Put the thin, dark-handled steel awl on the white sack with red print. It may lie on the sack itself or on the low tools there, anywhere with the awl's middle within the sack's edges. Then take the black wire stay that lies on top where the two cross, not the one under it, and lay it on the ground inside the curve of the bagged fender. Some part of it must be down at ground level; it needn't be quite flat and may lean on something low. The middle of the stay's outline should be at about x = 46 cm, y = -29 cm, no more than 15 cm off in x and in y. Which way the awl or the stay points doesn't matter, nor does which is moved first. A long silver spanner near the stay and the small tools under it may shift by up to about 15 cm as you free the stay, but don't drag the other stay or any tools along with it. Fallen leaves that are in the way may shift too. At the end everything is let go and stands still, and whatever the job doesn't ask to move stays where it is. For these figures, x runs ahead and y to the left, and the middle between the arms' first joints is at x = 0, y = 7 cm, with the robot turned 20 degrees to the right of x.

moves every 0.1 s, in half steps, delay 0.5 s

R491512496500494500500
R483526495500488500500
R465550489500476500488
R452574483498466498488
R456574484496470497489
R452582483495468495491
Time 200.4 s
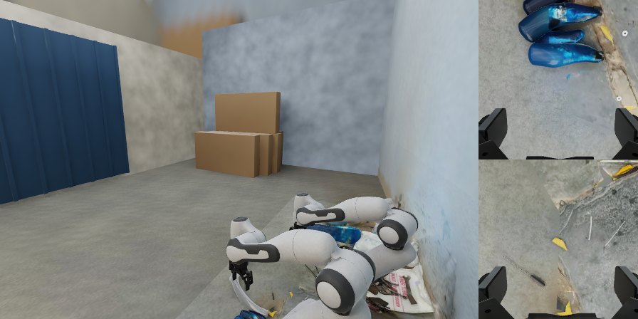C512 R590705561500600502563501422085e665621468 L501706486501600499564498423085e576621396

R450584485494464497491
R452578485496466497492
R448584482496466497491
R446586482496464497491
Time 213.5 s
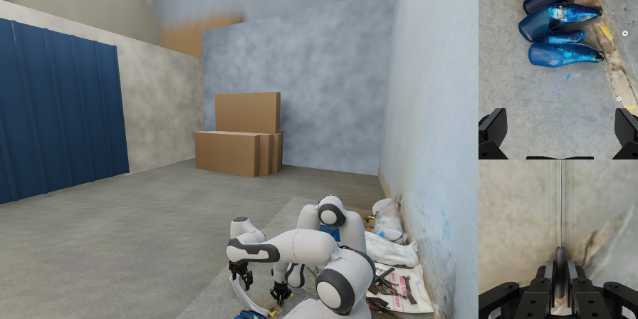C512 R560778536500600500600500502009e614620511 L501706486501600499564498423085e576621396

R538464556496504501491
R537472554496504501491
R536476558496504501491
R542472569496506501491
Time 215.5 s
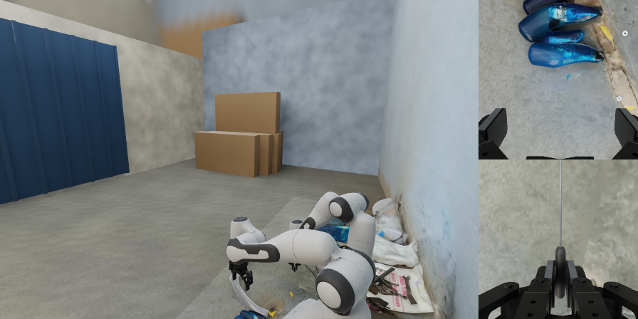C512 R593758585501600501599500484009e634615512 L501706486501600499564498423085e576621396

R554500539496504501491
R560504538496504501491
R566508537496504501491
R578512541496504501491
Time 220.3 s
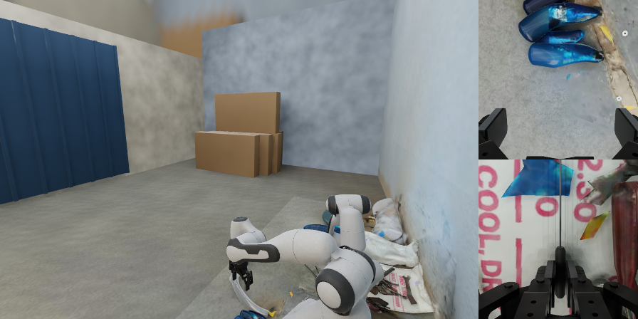C512 R685779601499600499591500458009e647627541 L501706486501600499564498423085e576621396

R498496500
R498496500
R498496498
R498496498
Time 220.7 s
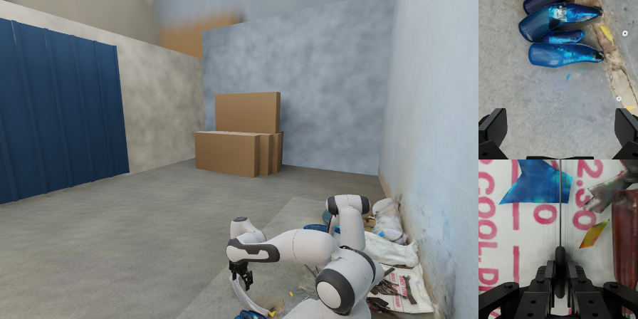C512 R685780602499600499591500459009e647628543 L501706486501600499564498423085e576621396

R498496498
R498496498
R498496498
R498496498
R498496498
R498496498
R498496498
R498496498
R498496498
R498496498
R498498498
R498498498502500500514
R498498498502500500513
R498498498500500500513
R496500497
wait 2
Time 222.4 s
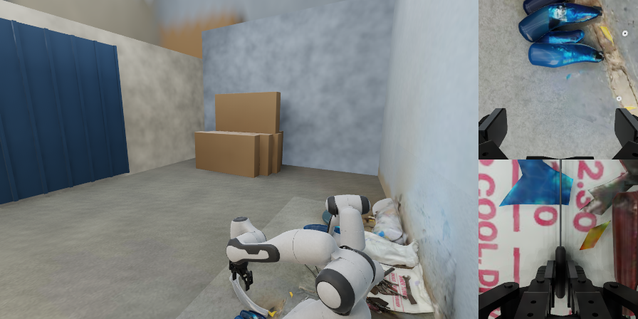C512 R685780602499600499591500458009e647628543 L501706486501600499564498423085e576621396

hold
hold
hold
hold
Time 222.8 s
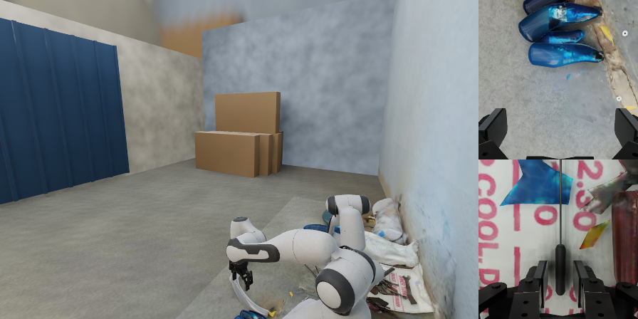C512 R685780602499600500591501458022e647628543 L501706486501600499564498423085e576621396

hold
R491482502
R483464505
R459452511500492498500
R437446513500486500500
R431452512498484500500
R422462512498482500500
R421472512496480499500
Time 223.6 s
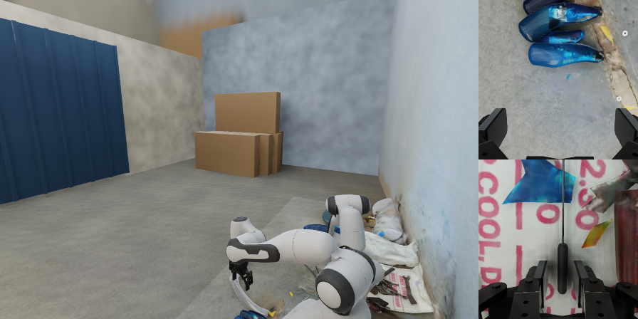C512 R684779602499600500591501459022e646627541 L501706486501600499564498423085e576621396

R425480510496480499500
R422490514496478497500
R420496516496478497500
R421500518496480497500
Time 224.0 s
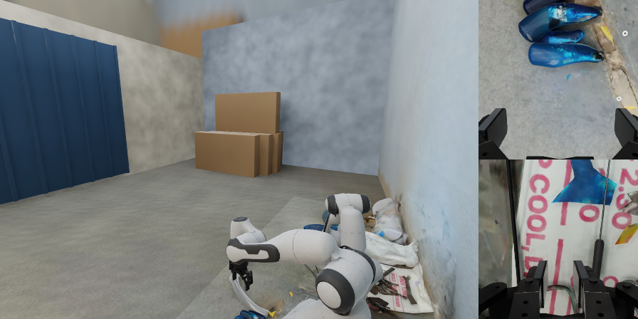C512 R674772606499600502594501467022e644624536 L501706486501600499564498423085e576621396

R421508520496480497500
R422514524496478497500
R428518527497480495500
R444528530499484496500
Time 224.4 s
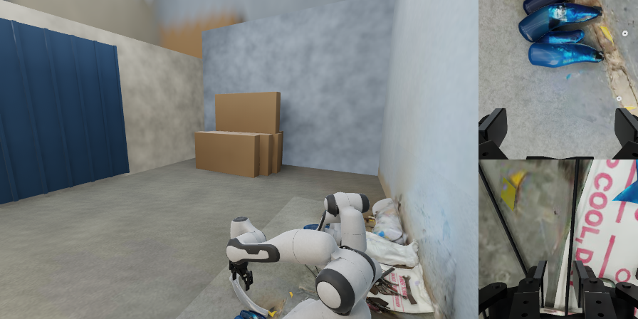C512 R661770609499600502598502478022e640623534 L501706486501600499564498423085e576621396

R460538529497490493500
R474544528497494493500
R485546528497496493500
R493548527499498494500
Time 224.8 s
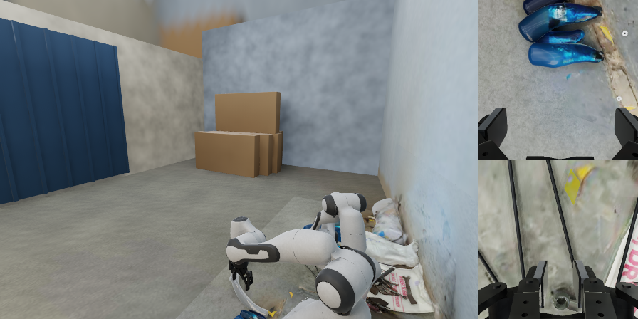C512 R647770611497600501599503489022e637623534 L501706486501600499564498423085e576621396

R500546524
R504544523
R504540521
R506538521
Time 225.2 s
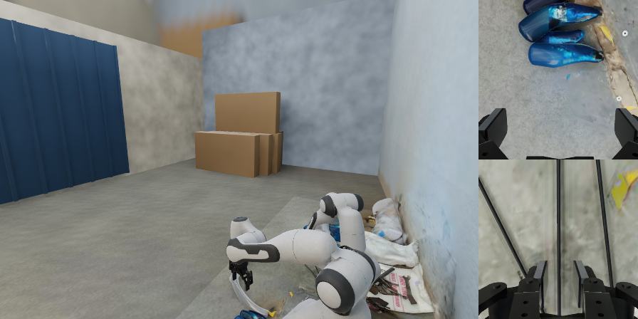C512 R640772612497600501600503495022e635624535 L501706486501600499564498423085e576621396

R506538521
R506538521
R506534521
R507530520
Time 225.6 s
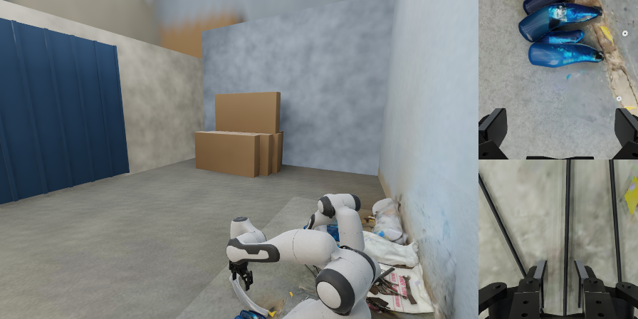C512 R638776612499600501600501497022e633626538 L501706486501600499564498423085e576621396

R507526520
R505522519
R505520519
R505520519
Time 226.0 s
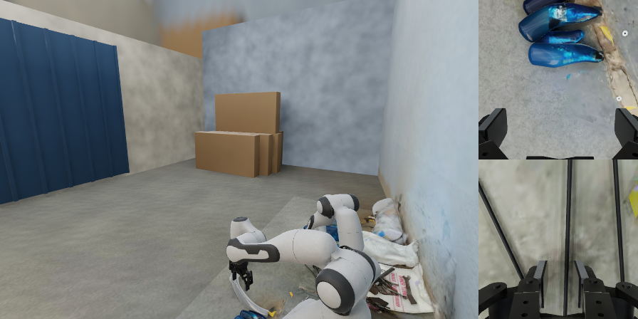C512 R638778612500600501600500497022e633627540 L501706486501600499564498423085e576621396

R505520517
R504518513
R503512507
R500504502
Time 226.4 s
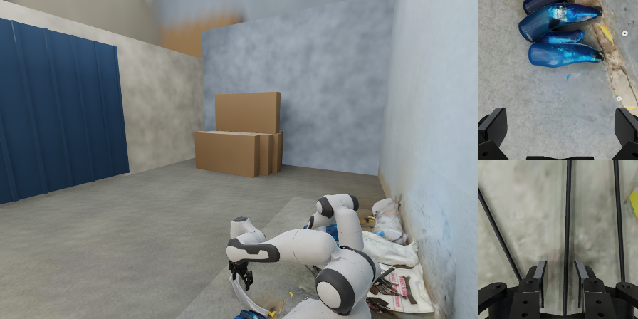C512 R638779613500600501600500497022e633628541 L501706486501600499564498423085e576621396

hold
hold
hold
R498496500500500500478
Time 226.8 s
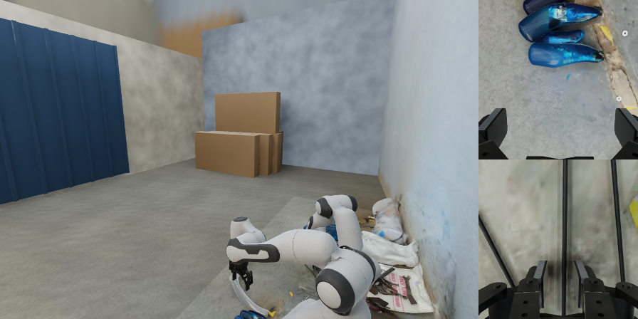C512 R639782615500600500600500495022e632630544 L501706486501600499564498423085e576621396

R498496500500500500478
R500496498500500500479
R505498497500500500494
R505498497
R503498496
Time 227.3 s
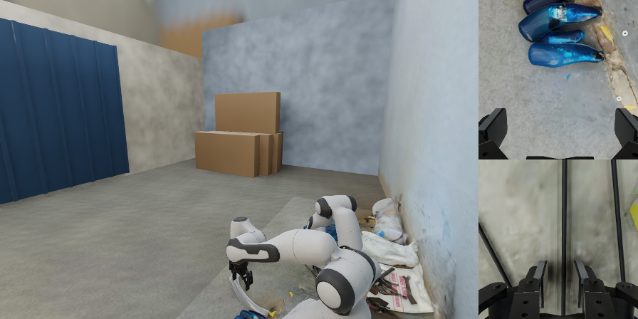C512 R639782615500600500600500495021e632630544 L501706486501600499564498423085e576621396

R503498496
R501498496
R501498496
R501498496
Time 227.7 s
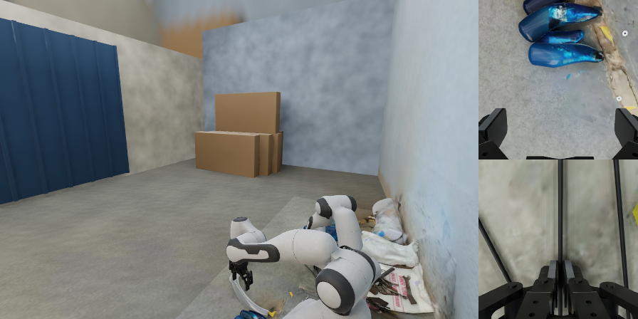C512 R639782615500600501600500495005e632629544 L501706486501600499564498423085e576621396

R501498496
R495474495
R491448494
R464414487
R435382480
R412382471498496500496
R403394464
R408412457
R442442463
R446454463498496498496
R441460467
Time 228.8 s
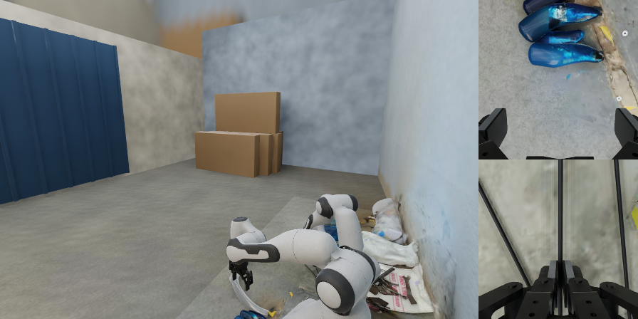C512 R633772616500600501600500495005e632626538 L501706486501600499564498423085e576621396

R427458466
R439462468
R433462469498496498496
R431462469
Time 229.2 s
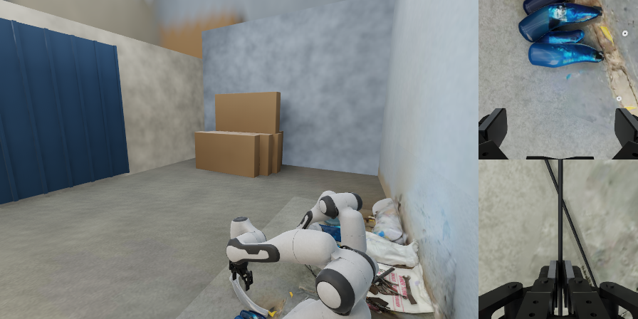C512 R620762613498600501600502496005e631621529 L501706486501600499564498423085e576621396

R420462469
R438466474
R433468477501496496496
R429470479501496494496
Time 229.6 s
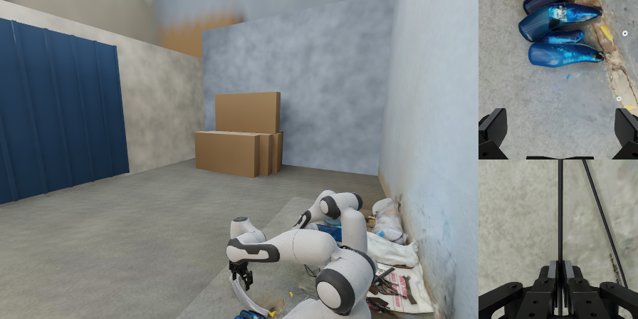C512 R609760610498600500600502497005e630620526 L501706486501600499564498423085e576621396

R419472477499496494496
R434474482499496496496
R432478483499496496496
R430482485501496494496
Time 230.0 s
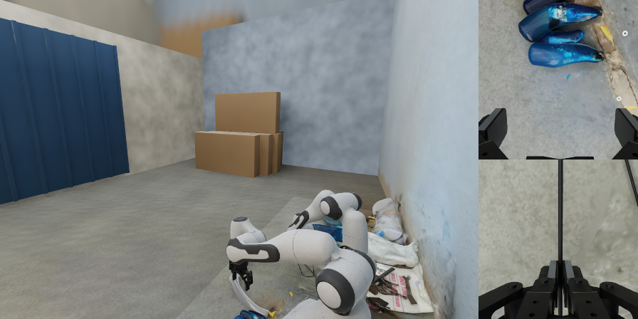C512 R599758607498600500600502498005e629619523 L501706486501600499564498423085e576621396

R420486483501498494496
R435490488499498494496
R431498487499496494496
R428504491499496494496
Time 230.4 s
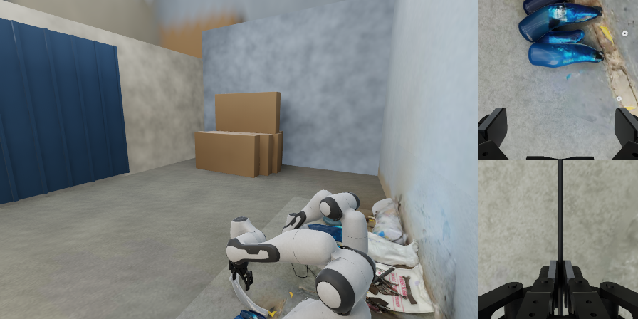C512 R588756604498600500600502500005e627619522 L501706486501600499564498423085e576621396

R416510491499498494496
R432510493499498492496
R428514493499498492496
R424518494501498492496
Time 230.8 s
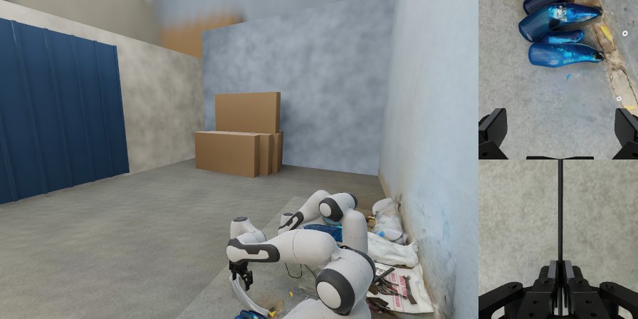C512 R576754601497600500600503501005e625619521 L501706486501600499564498423085e576621396

R416520492501498494496
R433516498501498494496
R431524497501496494496
R429532499501496494496
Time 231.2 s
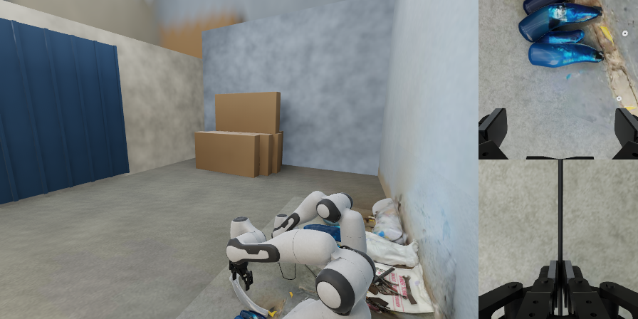C512 R564756598497600500600503502005e620621523 L501706486501600499564498423085e576621396

R421538498501496494496
R435532500503498494496
R439540501503498494496
R448542505505498495496
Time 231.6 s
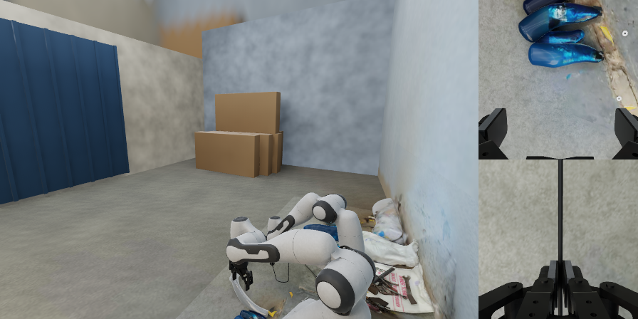C512 R554759595497600499600503503005e614624525 L501706486501600499564498423085e576621396

R454544506505498495496
R460538507505498497496
R468534508505498497496
R473528511505498497496
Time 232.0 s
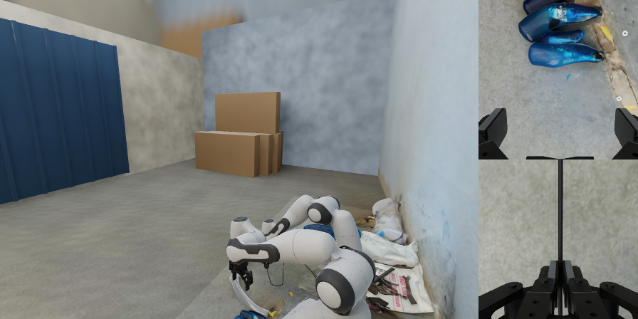C512 R544764593498600498600502504005e608628528 L501706486501600499564498423085e576621396

R480522510505498497496
R482518511505498497496
R484512509505500497496
R484512509505500497496
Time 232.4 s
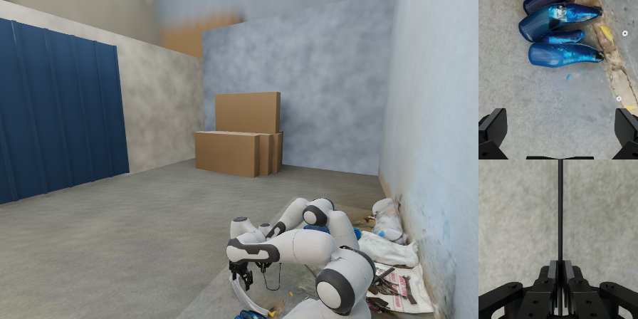C512 R539771592498600498600502505005e604632531 L501706486501600499564498423085e576621396

R484512509505500497496
R486514510505498497496
R486510510505498497496
R488506510507498497496
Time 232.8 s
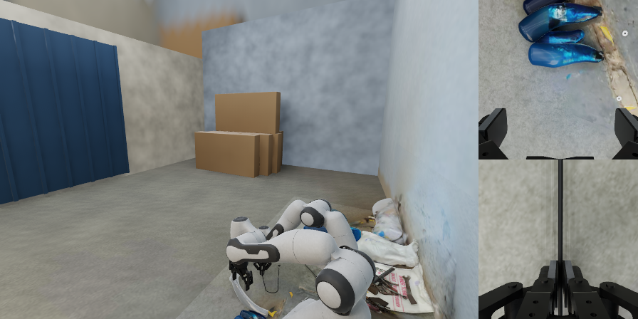C512 R538775592499600498600501505005e601635533 L501706486501600499564498423085e576621396

R488500510507498497496
R488498508507498497496
R490496508
R490496508
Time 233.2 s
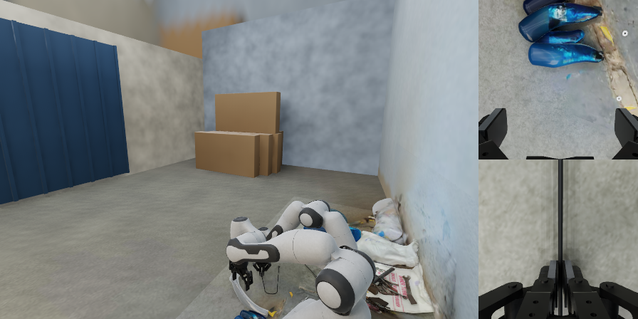C512 R538777592499600497600501505005e600636533 L501706486501600499564498423085e576621396

R491496506
R495498505
R497500504
R502502502
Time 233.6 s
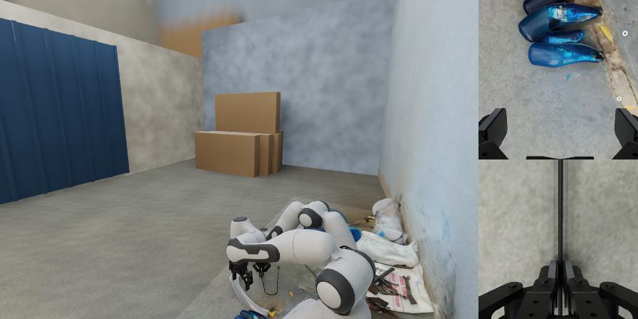C512 R537778592499600498600501505005e600636534 L501706486501600499564498423085e576621396

R504502503
hold
hold
hold
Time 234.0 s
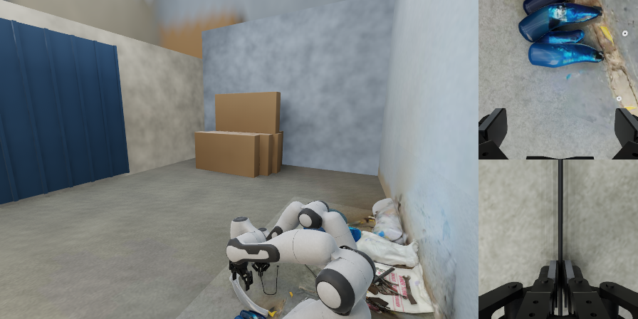C512 R536777593500600500600500506005e599637533 L501706486501600499564498423085e576621396

hold
hold
R500498498498500500526
R500498498498500500526
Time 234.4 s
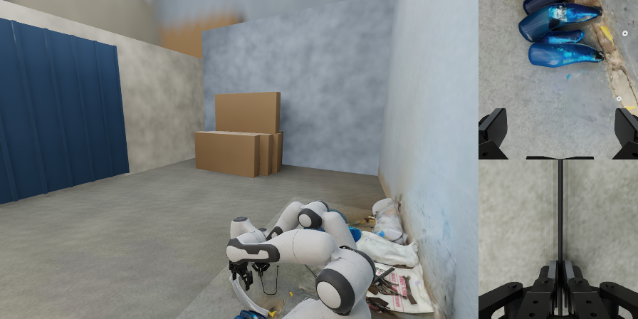C512 R536778593500600501600500506005e599637534 L501706486501600499564498423085e576621396

R500498498498500500526
R500500498498500500514
hold
hold
hold
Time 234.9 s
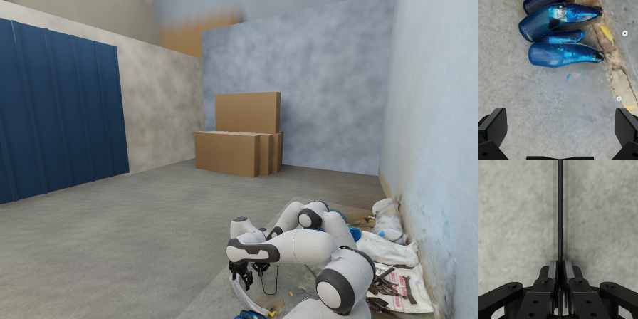C512 R536777593500600501600500506017e599637534 L501706486501600499564498423085e576621396

hold
hold
hold
hold
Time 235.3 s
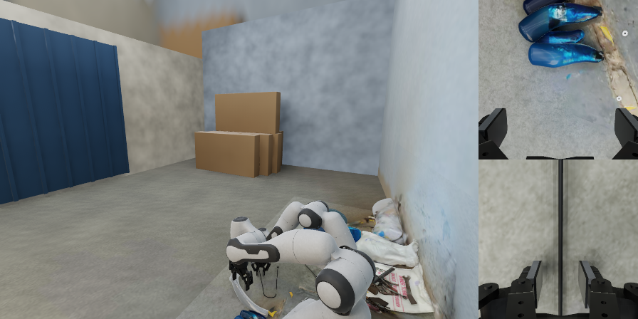C512 R536777593500600500600500506030e599637534 L501706486501600499564498423085e576621396

hold
R500480500
R500460500
R500422500500500502517
R503388496500500502517
R507362495500500502540
R510348492500500502527
R512364490502500502537
R512386490502500502525
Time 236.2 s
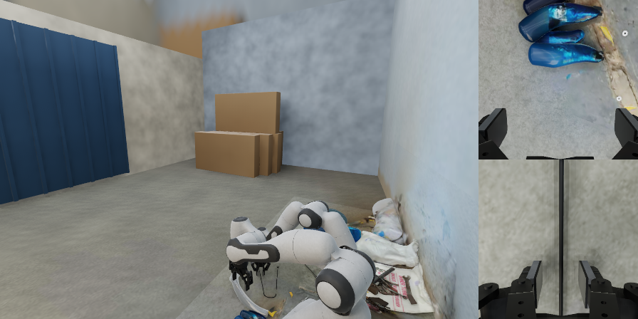C512 R536775594501600500600499506031e600635532 L501706486501600499564498423085e576621396

R514430488500500500513
R514466488
R514490490
R512500492
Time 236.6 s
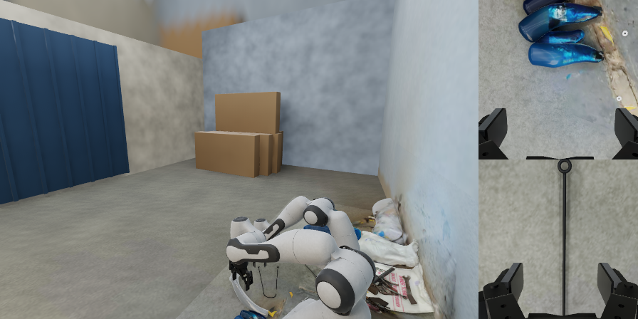C512 R535756595500600500600500505071e606629528 L501706486501600499564498423085e576621396

R512500492
R511500494
R511500494
R509498494
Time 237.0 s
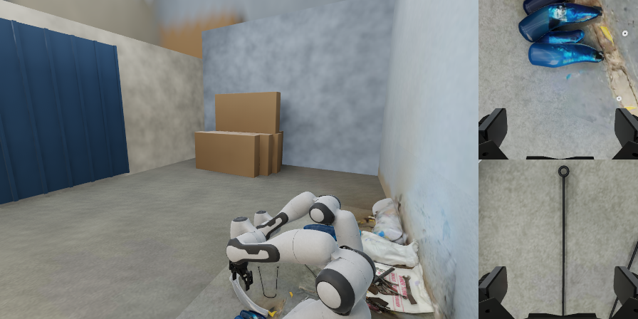C512 R535747594500600500600500505085e610625524 L501706486501600499564498423085e576621396

R505496495
R503494496
R502492498
R502494500
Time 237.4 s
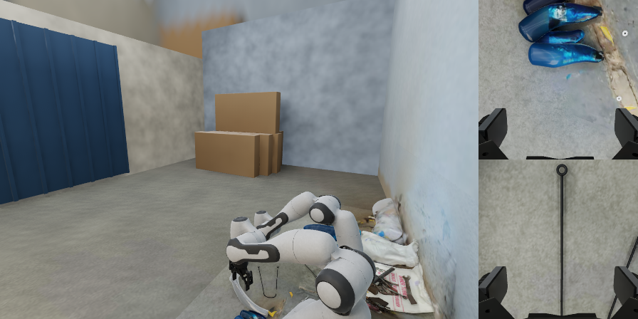C512 R536748594500600499600500505085e610625524 L501706486501600499564498423085e576621396

R502496500
hold
hold
R498504502
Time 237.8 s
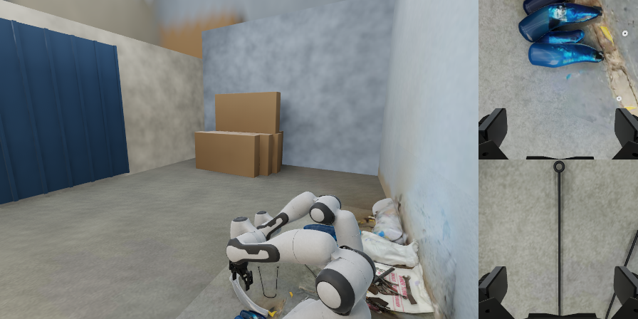C512 R536748593500600499600500505085e611625524 L501706486501600499564498423085e576621396

R498504502
R498502502
hold
hold
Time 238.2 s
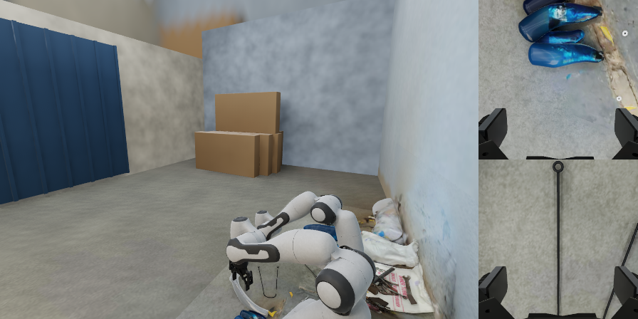C512 R537747593500600499600500506085e612624523 L501706486501600499564498423085e576621396

hold
hold
hold
hold
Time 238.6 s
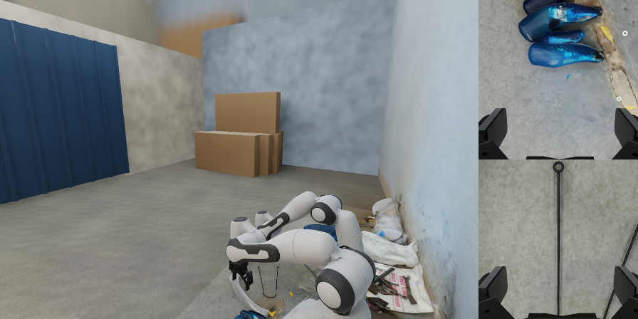C512 R537747593500600500600500506085e612624523 L501706486501600499564498423085e576621396

hold
hold
hold
hold
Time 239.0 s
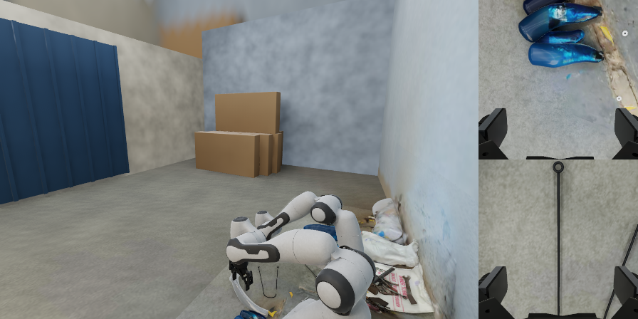C512 R537747593500600500600500505085e612624523 L501706486501600499564498423085e576621396

hold
hold
hold
hold
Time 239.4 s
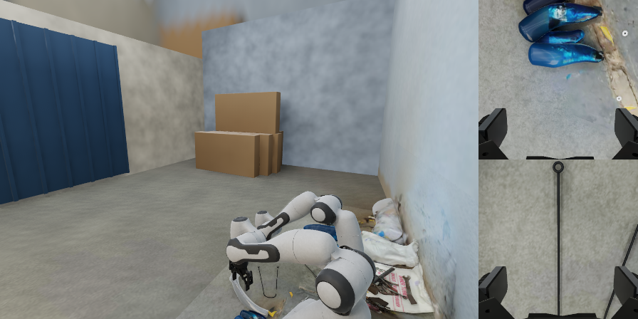C512 R537747593500600500600500505085e612624523 L501706486501600499564498423085e576621396

hold
hold
hold
hold
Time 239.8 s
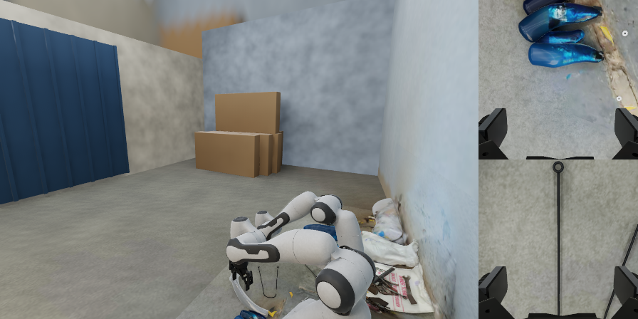C512 R537747593500600500600500505085e612624523 L501706486501600499564498423085e576621396

done
